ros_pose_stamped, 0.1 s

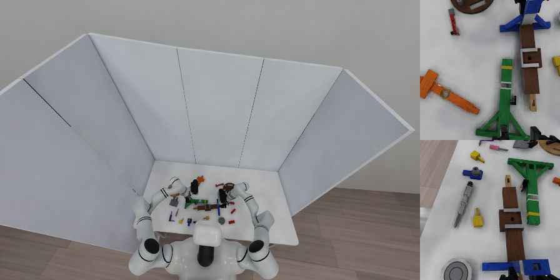R 347 -92 71, -4 39 -92, 100 9 0, 24. L 371 143 130, 9 -11 -99, -100 -6 -8, 37. Camera -51 -41 1334, 63 2 -77, 2 -100 -2
right_pose: {position: {x: 0.3472, y: -0.0920, z: 0.0705}, orientation: {x: -0.660, y: -0.724, z: -0.134, w: 0.148}}
right_gripper: {position: 0.0239}
left_pose: {position: {x: 0.3715, y: 0.1426, z: 0.1300}, orientation: {x: 0.724, y: -0.686, z: 0.070, w: 0.011}}
left_gripper: {position: 0.0366}

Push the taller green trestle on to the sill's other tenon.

right_pose: {position: {x: 0.3459, y: -0.0922, z: 0.0702}, orientation: {x: -0.644, y: -0.738, z: -0.131, w: 0.151}}
right_gripper: {position: 0.0000}
left_pose: {position: {x: 0.3736, y: 0.1104, z: 0.1165}, orientation: {x: 0.714, y: -0.698, z: 0.052, w: -0.013}}
left_gripper: {position: 0.0370}
